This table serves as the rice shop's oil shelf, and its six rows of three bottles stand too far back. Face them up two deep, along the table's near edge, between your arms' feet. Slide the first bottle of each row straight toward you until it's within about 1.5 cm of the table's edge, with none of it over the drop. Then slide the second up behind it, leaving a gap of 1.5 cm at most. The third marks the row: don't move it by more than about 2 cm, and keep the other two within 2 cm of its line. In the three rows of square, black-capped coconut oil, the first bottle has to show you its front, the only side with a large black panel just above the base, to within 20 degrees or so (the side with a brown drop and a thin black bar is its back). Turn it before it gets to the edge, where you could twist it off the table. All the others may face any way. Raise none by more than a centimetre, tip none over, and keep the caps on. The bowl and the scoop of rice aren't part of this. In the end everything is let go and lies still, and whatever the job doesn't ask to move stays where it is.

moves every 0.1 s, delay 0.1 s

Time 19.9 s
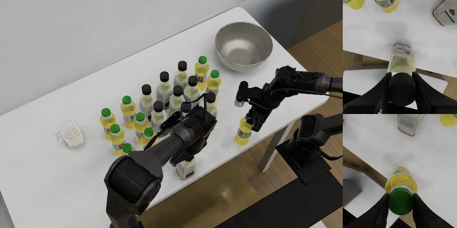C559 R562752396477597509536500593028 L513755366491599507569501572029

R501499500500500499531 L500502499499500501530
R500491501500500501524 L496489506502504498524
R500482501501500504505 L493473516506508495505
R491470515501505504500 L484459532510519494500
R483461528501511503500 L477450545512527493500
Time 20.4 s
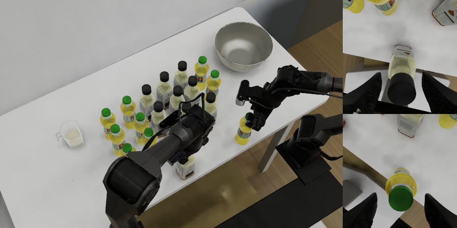C559 R562750396475596510537500593057 L511753368492599508573500568058

R471466547500516500500 L471457554510535497500
R465476558497518496500 L469467557508540502500
R461491567496517495500 L468482557506543505500
R460499569496515495500 L468494557504543507500
R462504564497512497500 L471499551503540507500
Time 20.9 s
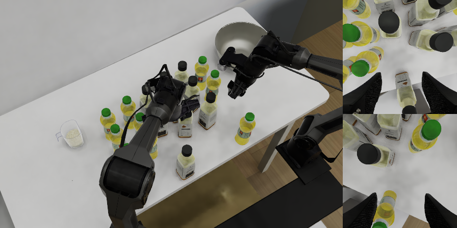C559 R547740421481597515559499581057 L498742391501598518598495519058

R465504559499509499500 L475499546504536506500
R475503542499506500500 L483496533504526504500
R483501528500504501500 L489494522504517502500
R492500515 L495492513503508500500
R496499508 L498491509503503500500
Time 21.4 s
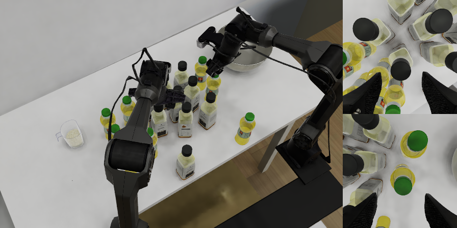C559 R537742436483597516565499576057 L491745403502598518599501484058

R497499505 L500491507503501499500
R497499504 L500492505
R497499503 L499492505
R498498503 L500492505
R498499503 L499493504
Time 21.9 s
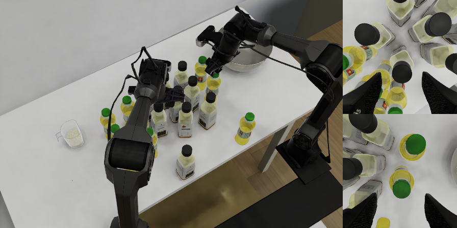C559 R537742437483597516566499575057 L491744404502598519598501483058

L500495502
L500497500
hold
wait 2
R500508499 L501505500500505500500
R500516499 L502511500500511500500
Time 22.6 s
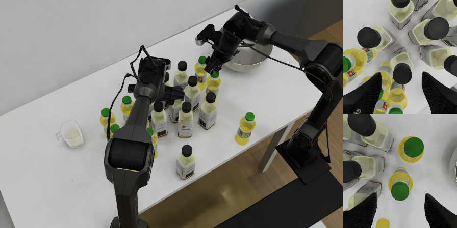C559 R536742438483597516566499575057 L491743405503598520598500482058

R501525499 L502518500500516501500
R501531498 L502524501500519501500
R501526498 L501521502501513500500
R501520499 L501518502500508499500
R501511499 L500512502
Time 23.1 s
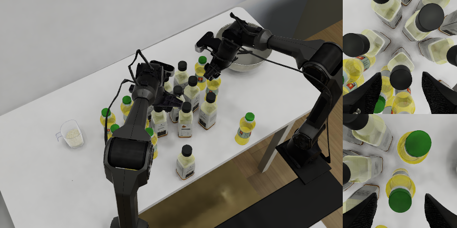C559 R536750438482597516566499575057 L491748404507598519593500463058

R501507499 L500508502
R501505498 L500506501
R502504498 L500506501
R502504498499500499484 L500506501500499500483
R502504498499500499484 L501506501500499500483
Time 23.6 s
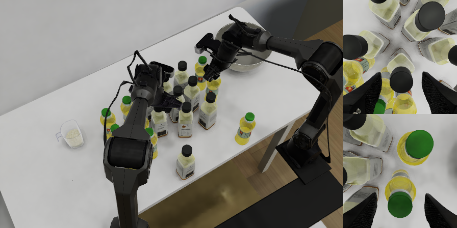C559 R536751439482597516566499575053 L491750404508598519592500461054

R502503498499500499492 L501505501500499500492
R501502498 L501503500
hold
hold
R500500500500500500460 L500500500500500500460
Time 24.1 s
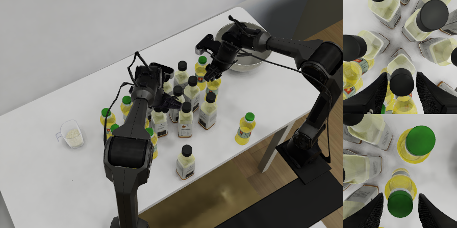C559 R537752438483597516566500575042 L491751404508598519592500462042

R500500500500500500460 L500500500500500500460
R500500500500500500473 L500500500500500500471
R500500500500500500473 L500500500500500500471
R500500500500500500473 L500500500500500501471
R502499497 L501498497
R504497494500499500490 L502496495500499500490
R511497482500497500490 L509497484500497500490
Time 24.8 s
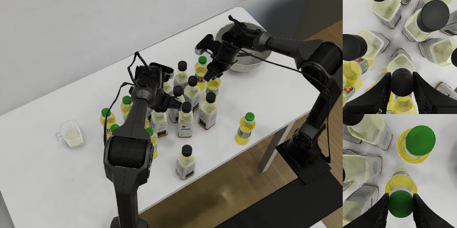C559 R537752438483597516566500575028 L491751404508598519593499463030

R518497470500494500490 L515497474500495501490
R525498458500492500490 L521497463500492501490
R527497451500491500490 L524497458500491501490
R527497450500490500490 L524496457501490500490
R527496451500490501490 L523496459501490500490
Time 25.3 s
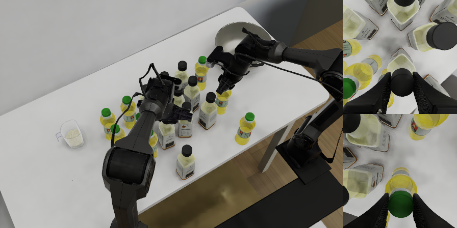C559 R547752422482597514558499581028 L500751390505598519596500473030

R523496459500492501490 L520496465501491500490
R520496465500493501490 L516495472502492500490
R513495477501496501490 L510495482502494501490
R508495485 L506495489502496501490
R504498493 L502498495
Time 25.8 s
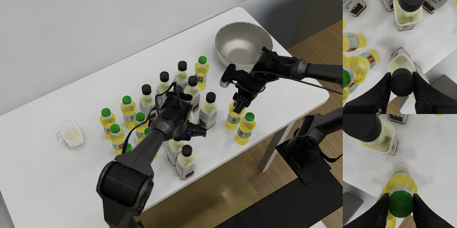C559 R554752409481597511551500586028 L506751379503598519599501483030

R502501498 L500500498
R501500500
hold
hold
hold
hold
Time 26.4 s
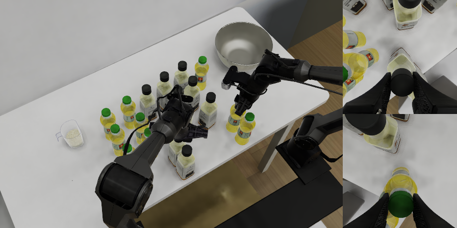C559 R555752408480597511551500586028 L506751378502598520599501485030

hold
hold
hold
hold
hold
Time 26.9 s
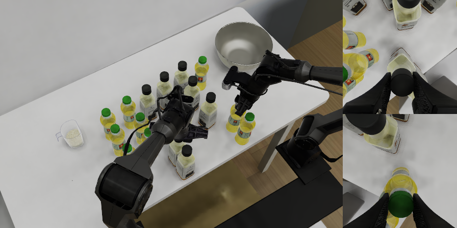C559 R555752408480597512551500586028 L507751378502598521599501484030

R499499501500499500531 L499500500500501500529
R499499501500499500531 L499499500500501500529
R496489501500501501524 L500492500500500500523
R491478502500503502505 L501485500
R482467504500508501500 L500477500
R476462505500512500500 L500471499
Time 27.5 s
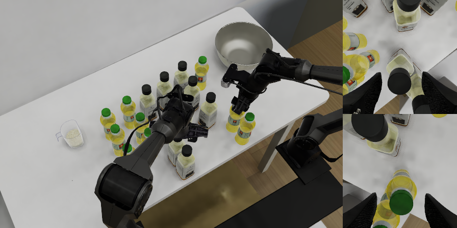C559 R553749408478597513552500585058 L507749379502598522599501484058

R472470506499516499500 L493472499500500499500
R471480506498518498500 L487475500
R470492506498519497500 L471484502500499499500
R470499507499519498500 L460491505
R473502506499518498500 L453498505498497499500
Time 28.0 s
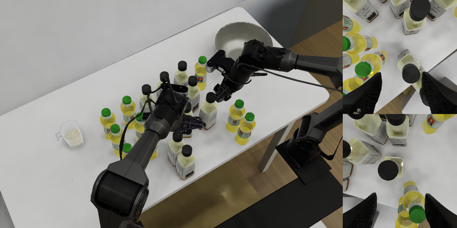C559 R538740411481597518572501570058 L498739381501597524599502485058

R476502506500516499500 L452503504497497499500
R483501504500511499500 L464505502497498499500
R490500503500507499500 L476503501
R495499502500504499500 L490502500
R498498502
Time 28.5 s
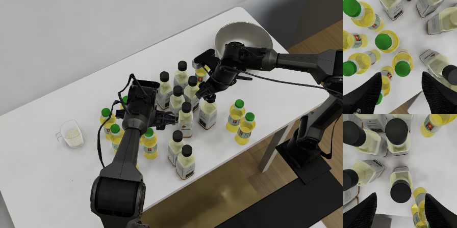C559 R532741412484597520581501558058 L483740383500598522599503488058

R499498501 L502501499
R500498501 L503501499
R500498501 L503501499
R500498501 L502500499
hold
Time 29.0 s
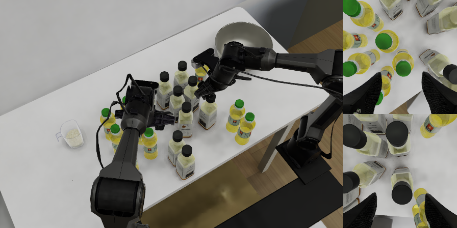C559 R531741413484597521582501558058 L483741382502598522599501488058

hold
hold
hold
hold
R500507500 L501507501
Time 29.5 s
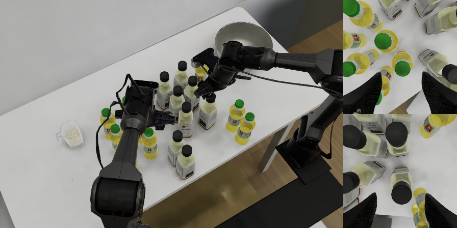C559 R531741413485597520582500558058 L483741382502598522599501488058

R501513500 L503513502
R502523500500501499500 L503521502
R501530500 L503527503
R500531501 L502527503
R499530500500500500500 L502526503
R499522500 L502518503
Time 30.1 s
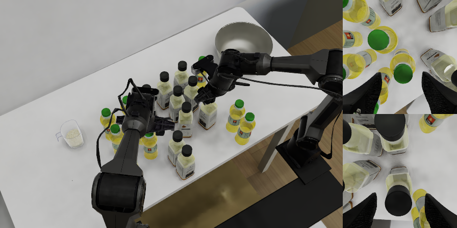C559 R532750413488597520582499557058 L483749382502598520599501488058

R499515500 L502512503501501500500
R499508500 L502506503
R499505500 L502504502
R500504500 L502502502
R500504499 L502502501
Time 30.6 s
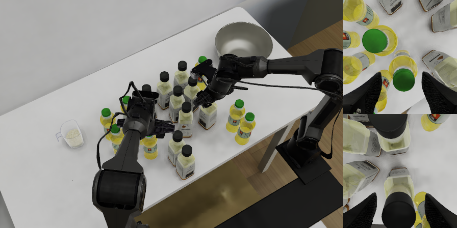C559 R532754413487597520582499557058 L483753382502598521599501488058

R500503499500499500483 L502502501500500500484
R500502500500499500483 L502502502500500500484
R500501500500499500492 L502501501500500500492
hold
hold
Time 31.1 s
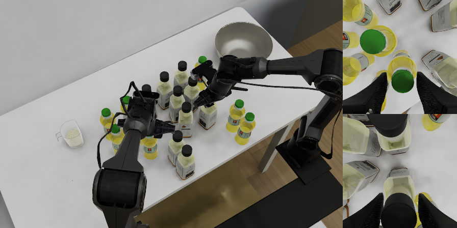C559 R532755413487597520582499557042 L484754382502598520599501487043

hold
R500500500500500500460 L500500501501500500460
R500500500500500500460 L500500500500500500460
R500500500500500500472 L500500500500500500473
R500500500499500500472 L500500500500500500473
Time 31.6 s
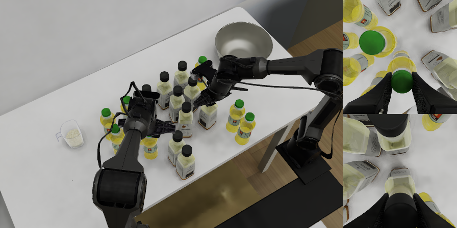C559 R532755413487597520582499557029 L484754383502598521599501487028

R501500500499500500472 L500500500500500500473
R504498493500499500490 L500498498
R507496486500498500490 L501496497
R512497478499484500490 L505497491500503500490
R515497472499470500490 L508497484500505500490
R515496469499451500490 L512497476500508500490
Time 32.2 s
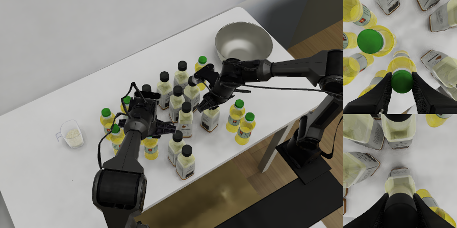C559 R536755408485597519572498569029 L485753381502598521599501485028

R514496467499440501490 L515497472500510500490
R512496468499433502490 L517497468500512500490
R511496470499431502490 L519497466500513500490
R510496473499438502490 L519496466500513500490
R511495474498445502490 L518496466500512500490
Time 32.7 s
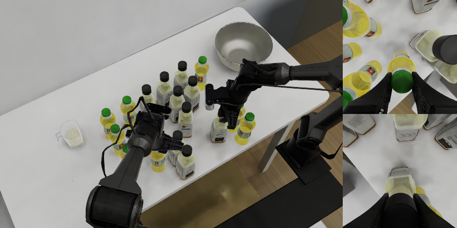C559 R541755396478597499489499599029 L492753368505598520596501470028

R512495475498465501490 L516496469500511500490
R512495476498481501490 L514496473501510499490
R510495479498494501490 L510496479501507499490
R509495480498498501490 L508496483501506500490
R506495485 L505496489501503500490
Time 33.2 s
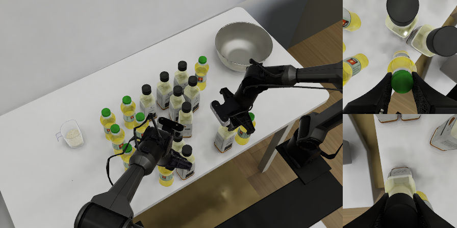C559 R545755389480597491458500591029 L498753358508598519591500458028

R505495489 L503496493
R502498493 L500499497
R501500495 L499501499
R501500496
R501500496
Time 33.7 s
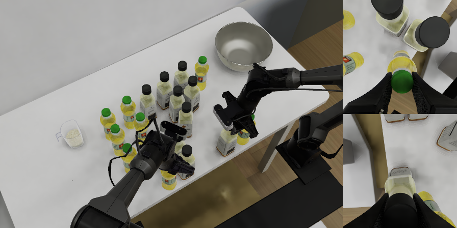C559 R546755387480597490458500591029 L499754356509598519590500457028

R501499496
R501500496
R501500497
R501499497
R501499497
R501500497
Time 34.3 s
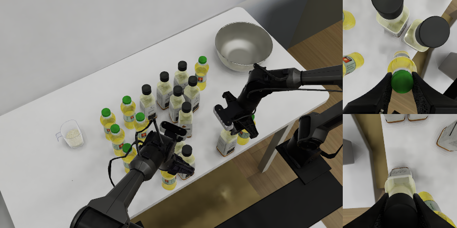C559 R546755387479597490458500591029 L499754356509598519590500457028

R501500498
hold
hold
hold
hold
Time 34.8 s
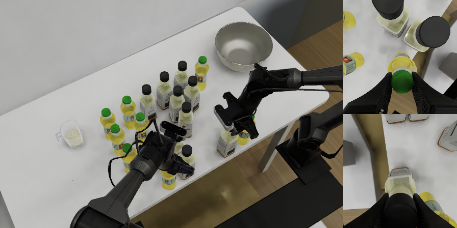C559 R547755386479597490459501591029 L499754356509598519590500457028

R500499500500500500530 L500500499500501500531
R500499500500500500530 L500500500500501500531
R500489500500500501524 L500491500500501500525
R500479501501500502505 L501482501500500499506
R499467501501500503500 L498470506501497499500
R497459502502500504500 L495463510501495499500
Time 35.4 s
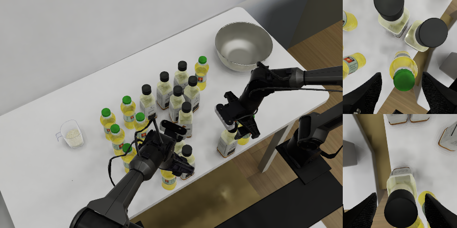C559 R547751385478597489460501591058 L499750357509598520590501457058

R496463504502500504500 L489467519500491499500
R496471505502501503500 L484474526499488500500
R490480517503508501500 L480486533497486500500
R482485529502516501500 L478495537496486500500
R472490545502525499500 L477500540496486500500
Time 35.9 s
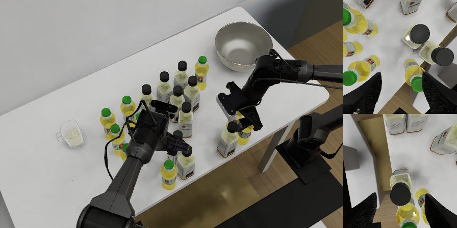C559 R544740387474596490467501594058 L492740369505597522596501473058

R466495556502530497500 L478502541497487500500
R462498563501532497500 L478502541498488499500
R461500566501532498500 L478502542498489499500
R461502566502530499500 L480502540499490499500
R461502565503529500500 L481502538500492498500
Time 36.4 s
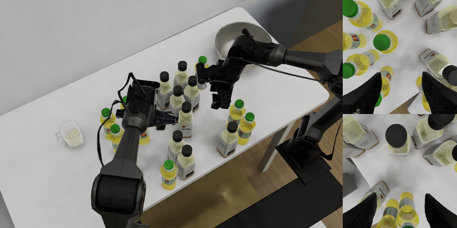C559 R531740407476597499506503600058 L483741385501598521599502488058

R466502558503525501500 L485502530500493498500
R470501552504521502500 L488502525500495498500
R479500538504514502500 L494501517500497498500
R485498527504509502500 L497500512
R492497518504504502500 L500499507
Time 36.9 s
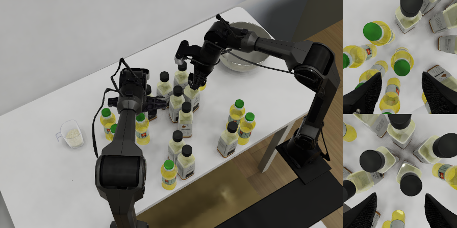C559 R519742425477597506536503593058 L477743395499598521600502496058

R495497513504502501500 L502499504
R496497511504501501500 L503499502
R496497510503500501500 L503499502
R496497510503500501500 L503499502
R496497510503500501500 L503499502
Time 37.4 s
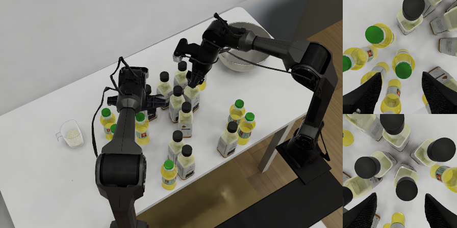C559 R518742427477597507539502592058 L476743396499598521600502496058

R497497508503500501500 L502500501
R498498505
R499499503
hold
hold
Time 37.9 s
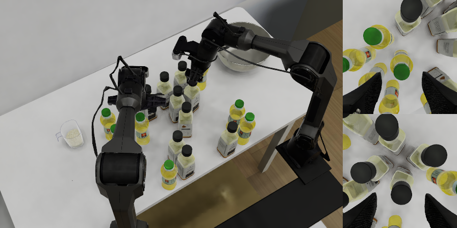C559 R518741429476597510539500592058 L477743397500598521600500496058

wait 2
R500507500500497499500 L500508499
R500513501500495499500 L501516499
R500520500499492498500 L501524500
R501526499498490497500 L501529501
R502523497498492497500 L501525502
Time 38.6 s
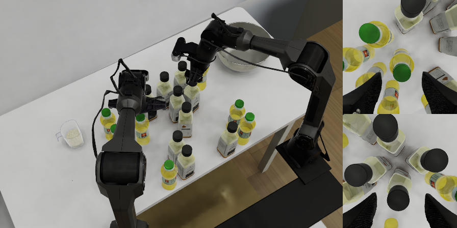C559 R517746430477597509532498595058 L477749396500598519600500497058

R502518496498495498500 L501519502
R501510495497498500500 L502510502
R501506495 L502505502
R501504495 L501502501
R502504495 L501502501
